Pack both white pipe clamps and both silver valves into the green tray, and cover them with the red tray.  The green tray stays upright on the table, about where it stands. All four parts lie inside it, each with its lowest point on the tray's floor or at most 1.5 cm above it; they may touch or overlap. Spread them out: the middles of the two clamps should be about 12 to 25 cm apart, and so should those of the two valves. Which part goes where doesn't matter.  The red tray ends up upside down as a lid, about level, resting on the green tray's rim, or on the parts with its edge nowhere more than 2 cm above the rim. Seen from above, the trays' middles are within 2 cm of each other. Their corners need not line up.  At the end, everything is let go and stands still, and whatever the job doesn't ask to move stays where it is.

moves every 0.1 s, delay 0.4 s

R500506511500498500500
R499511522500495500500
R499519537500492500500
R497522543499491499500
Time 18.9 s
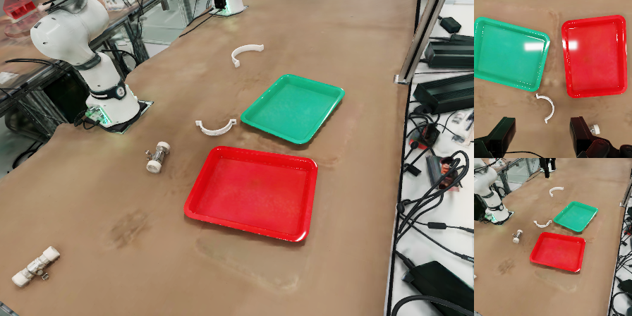C548 R492553408502600503462503408063e381493453

R497527551499489499500
R497529555499488499500
R497530556500488500495
R498530556500488500495
R498530556500488499493
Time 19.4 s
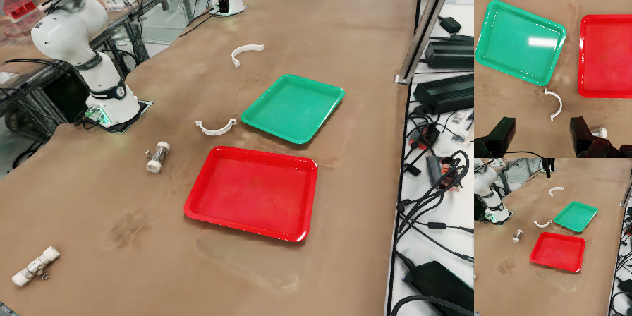C548 R491563427501600503476503403063e376492456

R498529557500488499500
R497529556500488499494
R498529555500488499500
R499530556499488499493
R499531556499488500500
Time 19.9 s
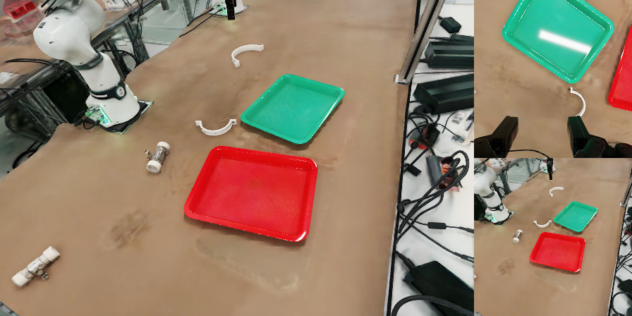C548 R489579458500600502500502400055e372492461

R500530556500488500493
R500529555500488500500
R499529555500488499494
R499530556499488499500
R499530556499488499493
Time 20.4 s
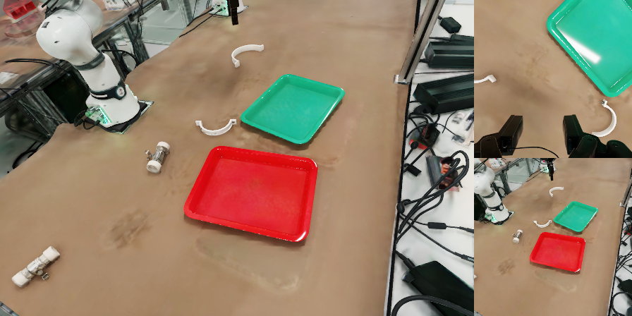C548 R487595489499600502523502403047e375492464

R500530556499488500500
R501529556500488500495
R501529556500488500500
R501529556500488499500
R501528557499489499500
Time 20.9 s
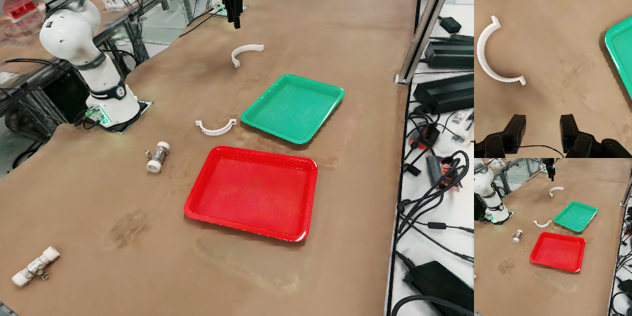C548 R485611519500600501546501411036e387495468

R501529556499489499500
R501529555499489500500
R501530543500491500500
R502530533500493500500
R503525517500496499500
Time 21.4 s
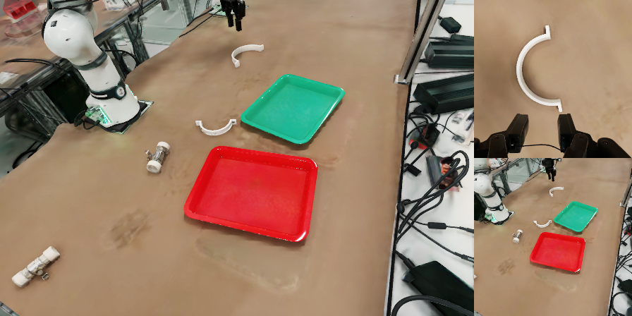C548 R484627549500600500565500424035e405504475

R503521509
R502510502
R502502501
R501498501
hold
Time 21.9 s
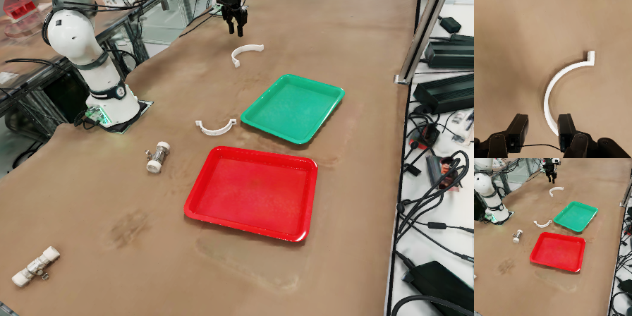C548 R483642564500600500573500432035e417513483

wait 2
R498507498
R496514497
R496525498
R497530499
R499530500
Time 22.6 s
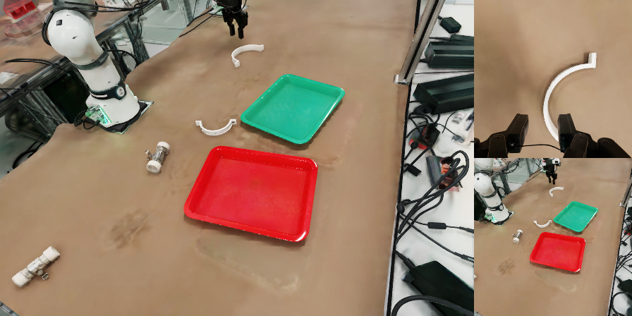C548 R484643564500600500573500432035e418515484

R501525501
R502516501500501499493
R501511502500501500493
R501506502500500500466
R502503501500500500472
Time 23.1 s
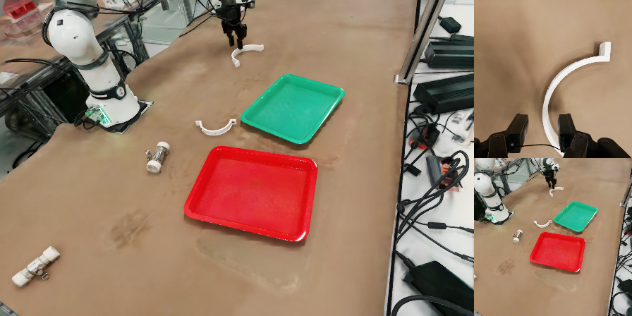C548 R482657562500600500573500432035e421519485

R502501501500500500473
R501500501500500500480
R500501501500500500488
R500501501500500500493
R500501501500500500492
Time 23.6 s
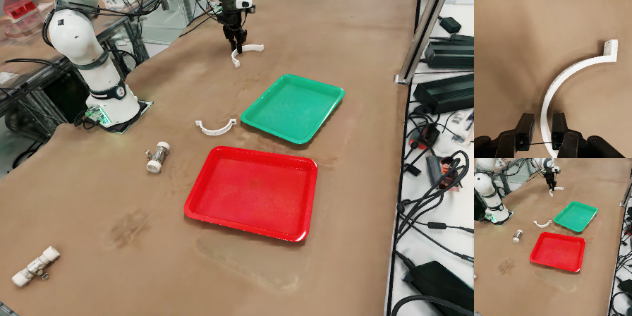C548 R482659563500600499573500431012e423521487

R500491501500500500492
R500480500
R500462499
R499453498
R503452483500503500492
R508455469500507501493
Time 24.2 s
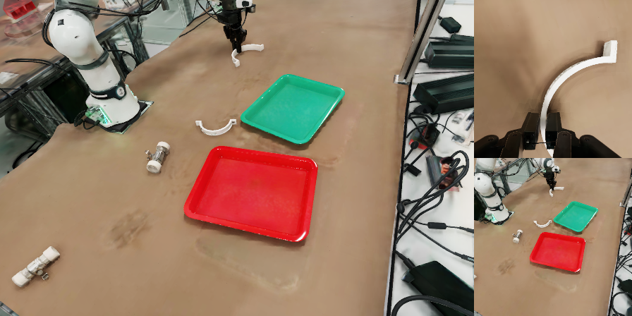C548 R482657563500600499572499431007e421519485

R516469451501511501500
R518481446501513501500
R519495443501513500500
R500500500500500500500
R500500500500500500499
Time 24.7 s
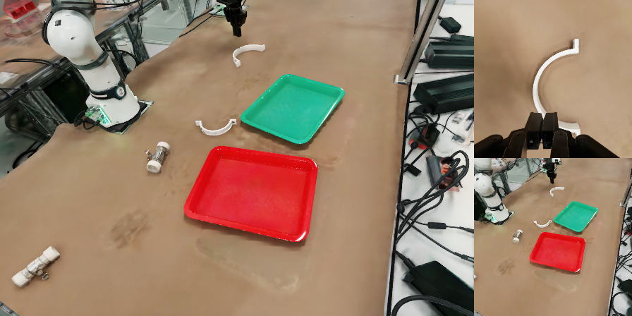C548 R487633552500600499565499424000e413509479

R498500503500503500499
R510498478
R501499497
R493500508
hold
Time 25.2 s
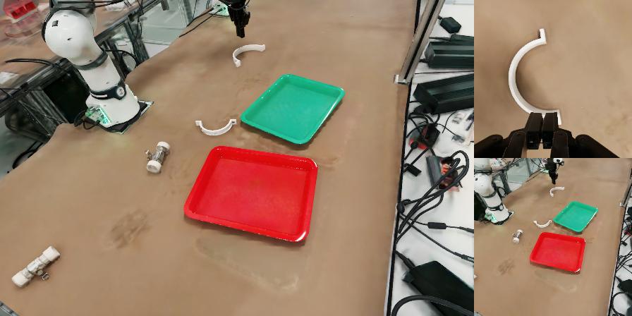C548 R492632540500600499556499417000e410506475

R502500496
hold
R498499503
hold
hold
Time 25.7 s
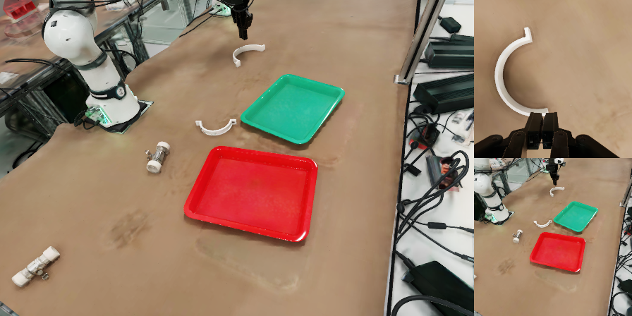C548 R493632538500600499556499417000e410506474

hold
hold
hold
R497504510500498500499
R494508519500496500499
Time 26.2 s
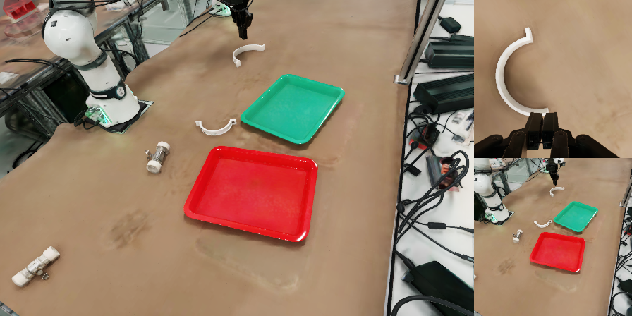C548 R492632539500600499556500417000e410506474

R491514531500494500522
R491516535500493500522
R491515536500492500534
R491514535500493500528
R494511527500495500521
R496509520500496499514
R500504508500498499508
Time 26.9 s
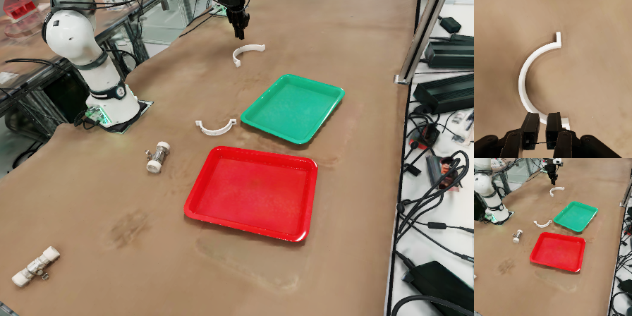C548 R486639554500600500566500425014e414510479

R501501502
R502500499
hold
hold
hold
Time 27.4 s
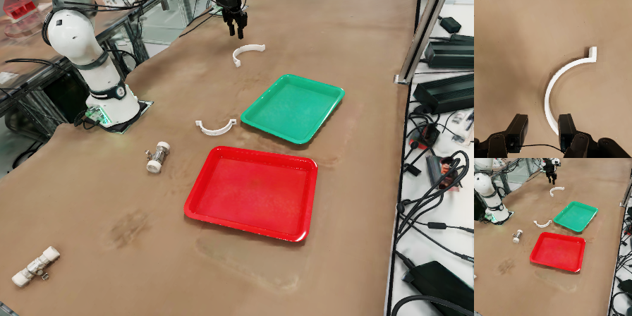C548 R484642563500600501571500429035e417514483

R500509500
R499516501
R500527502499499500500
R501531502
R501529502
R502524501
R502515500500500499492
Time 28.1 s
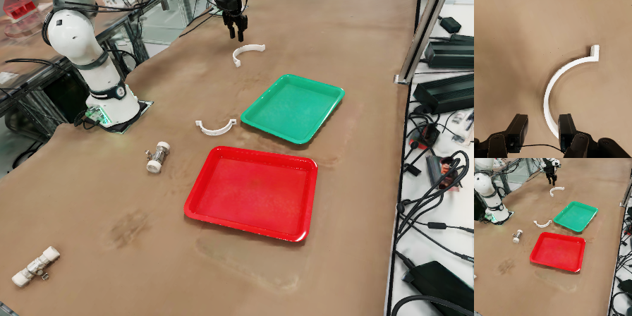C548 R483648563500600500571500430035e419516484

R502511500500500499492
R501506501500500500465
R501502500500500500472
R501500500500500500473
R500500499500500500480
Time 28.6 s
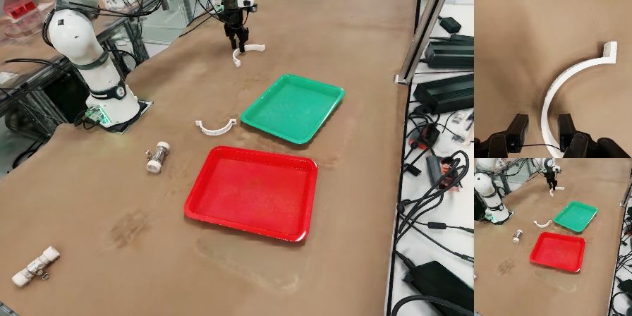C548 R483660563500600499571500430027e423522487

R500500499500500500487
R500500500500500500492
R500500500500500500492
R500489500500500500493
R500479500
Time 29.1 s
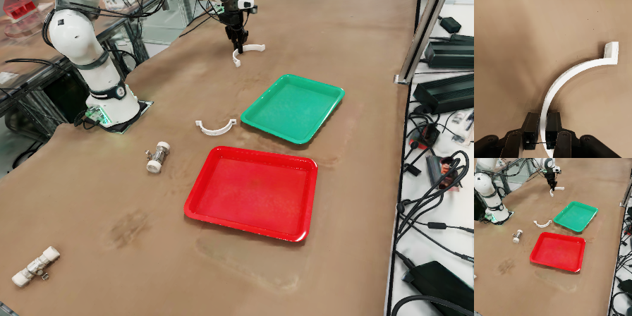C548 R484660563500600499571500430007e423522487

R499462499
R497455498
R503452484500504500493
R509454470500507501493
R516469452500511501493
R517482446501513501493
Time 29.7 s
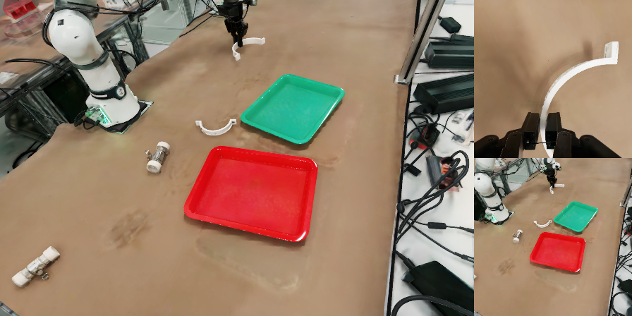C548 R484647563500600499571499430007e419516484

R518496443501513500493
R519498444501513499493
R520499444500514499493
R520500444500514500493
R520500444500514500493
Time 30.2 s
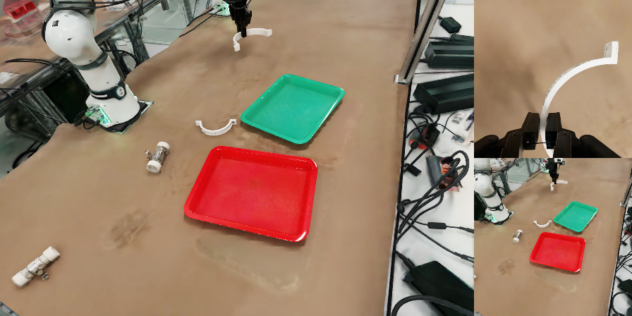C548 R493632539499600499555500416007e411507474

R521500443501514500493
R520499444500513500493
R520499444500513500493
R521499445500514500493
R522500444500514500493
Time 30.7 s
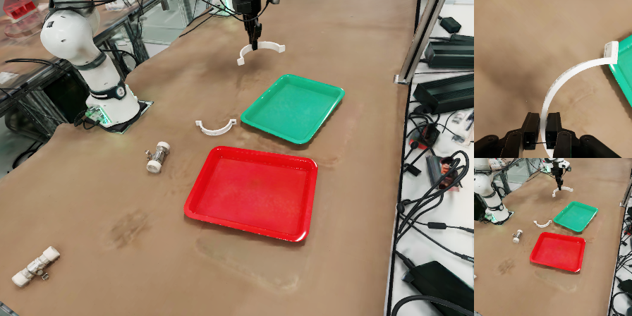C548 R505632508500600500530500405007e410505466

R522501444500514500493
R521501445501514500493
R521500446500513500493
R521501446500513500493
R518508457500511501493
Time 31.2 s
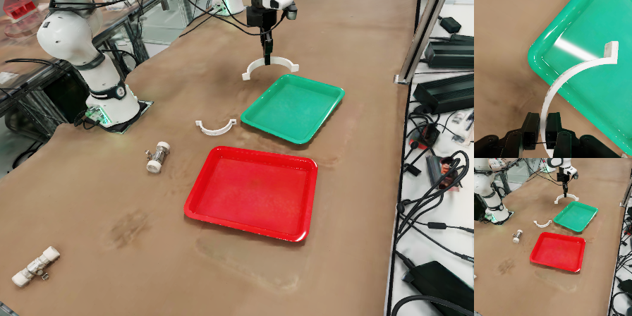C548 R516632477500600499504499400007e413506459

R515514465500509501493
R509518482500505500493
R505518493
R501510500
R501503499
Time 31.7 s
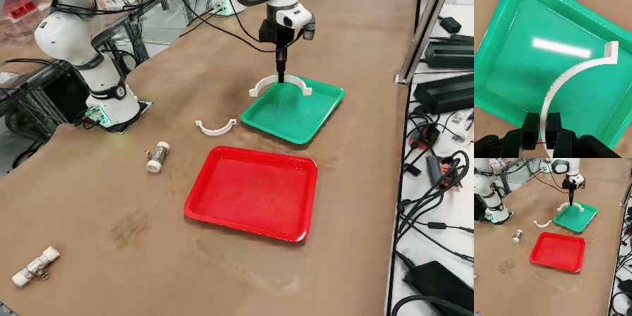C548 R526635451499600499482499402007e418511453

R501498499
hold
hold
hold
hold
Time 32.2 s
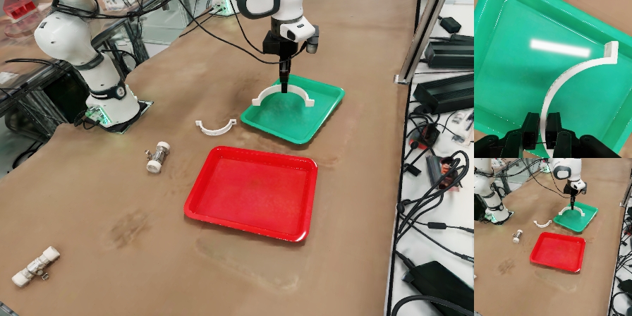C548 R527640449500600499481500402007e422514451

R500509501
R500517501501501500493
R501529501
R502533500
R501530500
R502525500
R502516500
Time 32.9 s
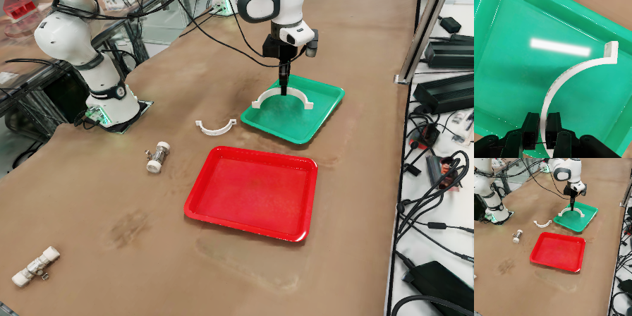C548 R527646449500600500480500402007e424516451

R502511500
R502505500
hold
hold
hold
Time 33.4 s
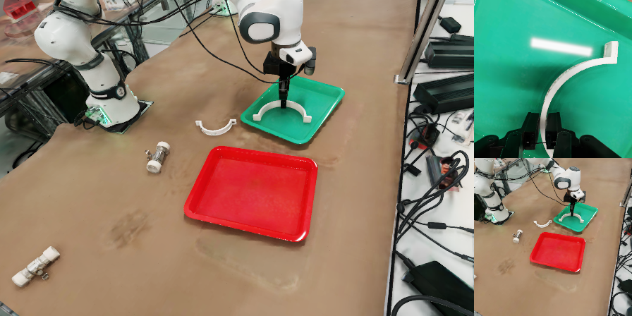C548 R527658449500600500480500402007e428521450

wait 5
R500500500500500500514
R500500500500500500513
R500499500500500500513
R500499500500500500507
R499490500
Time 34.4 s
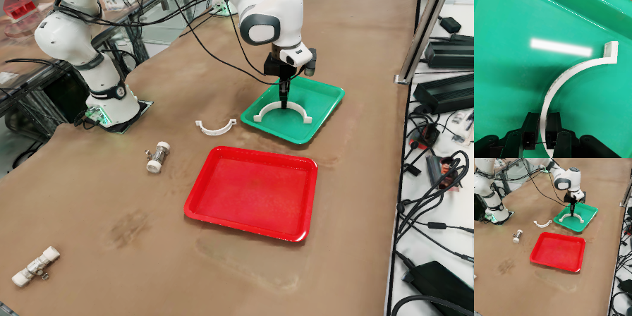C548 R527658449500600500480500402007e429521450

R499481500
R497465499
R494458500
R477458493500499501500
R461463487501498501500
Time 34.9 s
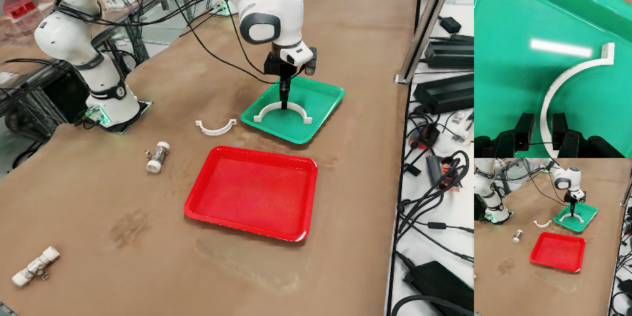C548 R528655449501600500480500402020e426519450

R447477480501497500504
R444487479501497500500
R442498479500497500509
R443500479500496499505
R442500478500496499509
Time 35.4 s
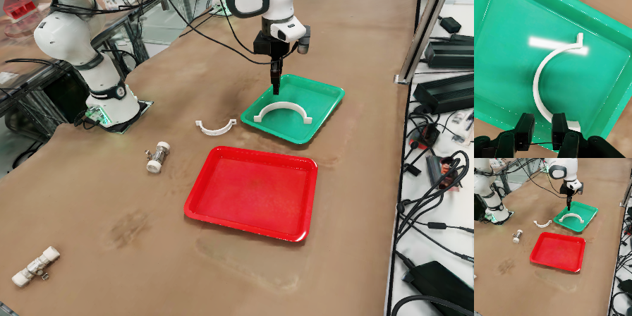C548 R514635443499600500482499402020e412507451

R441500478501497499500
R444500478501497499505
R445500479500497499500
R455507484
R464513487500498500500
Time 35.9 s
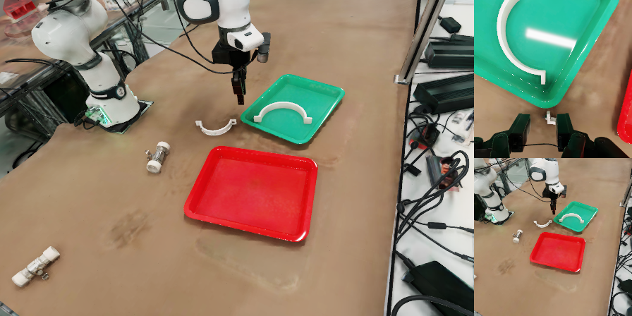C548 R484635431499600499488499401034e392496452

R481519492
R491519495
R499511500
R499503500
R499498500
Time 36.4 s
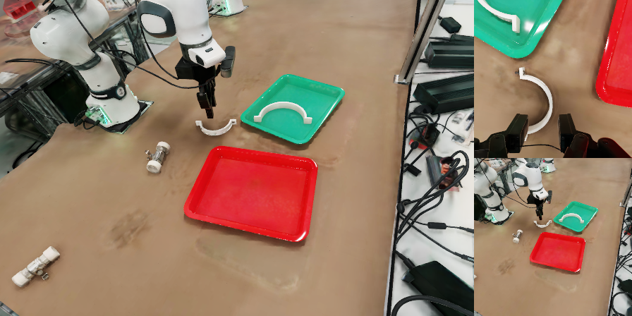C548 R463639422499600499491499400035e380493454

R498499500
hold
hold
hold
R499507499
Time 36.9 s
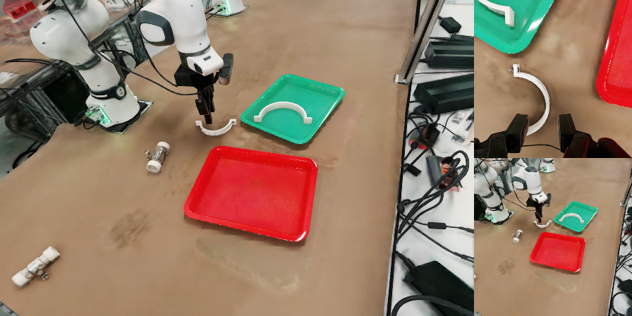C548 R463642422500600499491499400035e383494452

R499515499500499500500
R501526498500498499500
R501532497
R501529498
R501525499
R503516500500500500492
R502512499500500500492
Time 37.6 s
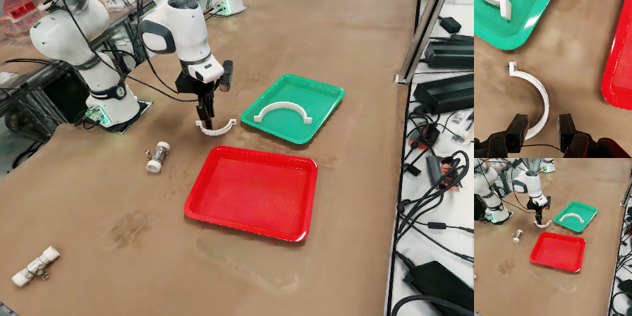C548 R462651421500600500493500400035e388495450

R502506499500500500466
R501503499500500499472
R501501500500500499473
R501501500500500500481
R500501500500500500488
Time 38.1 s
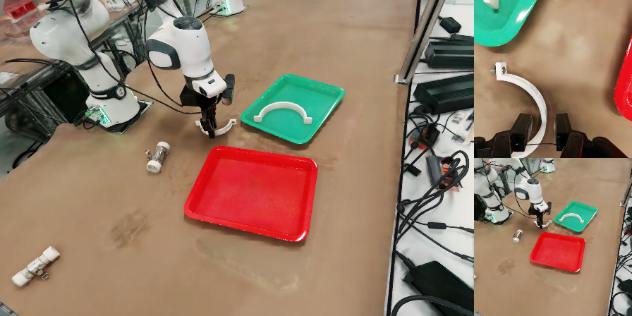C548 R462659421500600500494500400026e396498446

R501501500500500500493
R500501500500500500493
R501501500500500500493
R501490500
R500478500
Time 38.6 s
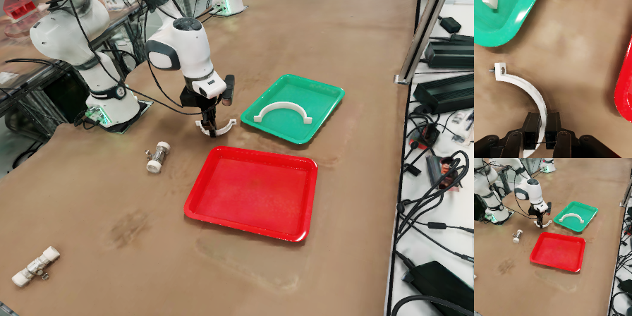C548 R462659421500600500494500400006e394498447

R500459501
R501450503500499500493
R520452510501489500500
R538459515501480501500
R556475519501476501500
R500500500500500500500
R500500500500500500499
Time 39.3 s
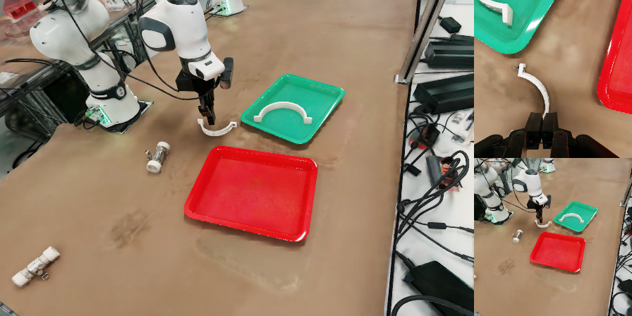C548 R466640422501600499501499400000e385494452

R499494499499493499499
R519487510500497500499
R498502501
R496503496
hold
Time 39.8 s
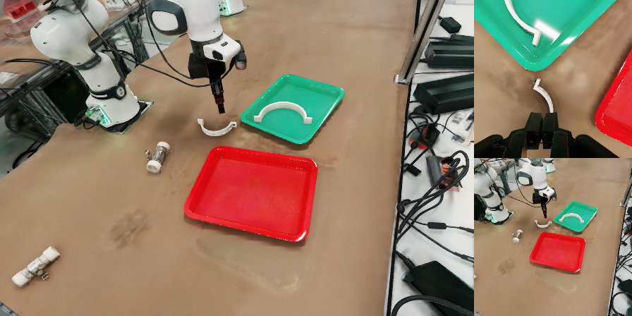C548 R478633426503600499520499402000e384494453

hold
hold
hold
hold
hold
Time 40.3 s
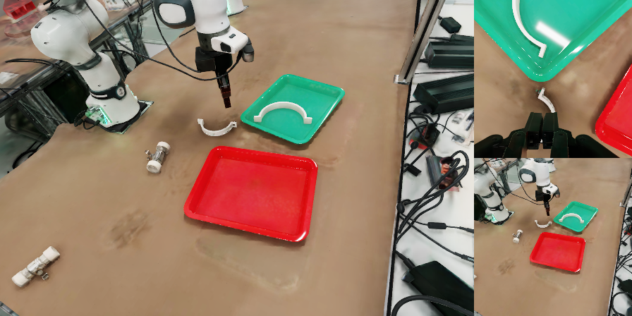C548 R478633427501600500520499402000e385494453

R493504497500505500514
R486507495500510500500
R479512492501515500521
R476513492501519500514
R475514492500519501521
R477513493500517500514
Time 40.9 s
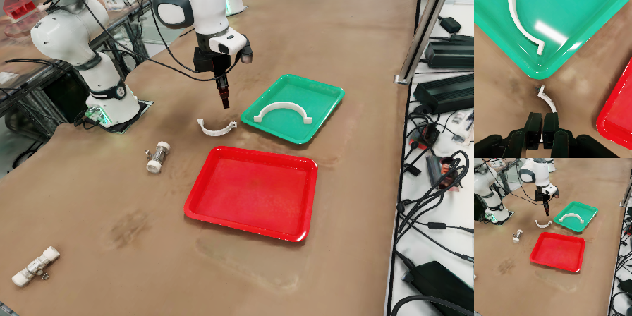C548 R475635425500600500512500401008e384494453

R482510494500514500513
R486508494500511500508
R494503498500505500500
hold
hold
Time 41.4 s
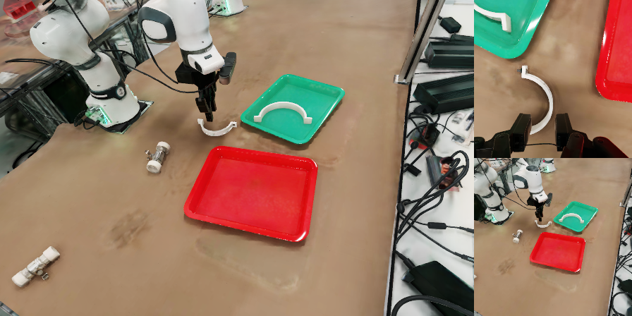C548 R462641421499600501479500402034e382493453

hold
hold
R502508500
R502516500500499499500
R503527499
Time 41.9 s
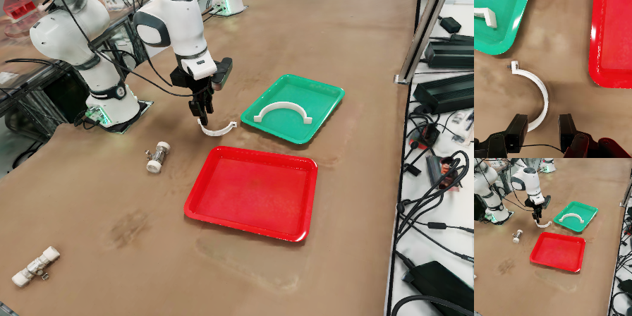C548 R461642421499600501475500403036e384494452

R503532499499499499500
R503529499
R502525499
R502516499500500500492
R502512499500500500492
R502506499500500500465
